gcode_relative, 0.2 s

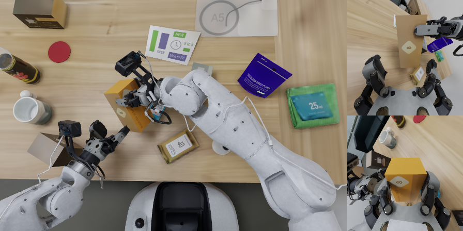R 499 166 177, 14 81 -58, 72 -48 -50, 83. L 402 205 156, 83 -43 -37, -16 -80 57, 109. Camera 314 -8 866, 17 4 -98, 1 -100 -4

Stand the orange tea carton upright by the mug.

T1 G91 G1 X3.5 Y4.8 Z0.3 A0.2 B1.0 C-1.1 S56.0
T2 G91 G1 X0.0 Y0.0 Z0.0 A0.0 B0.0 C0.0 S107.5
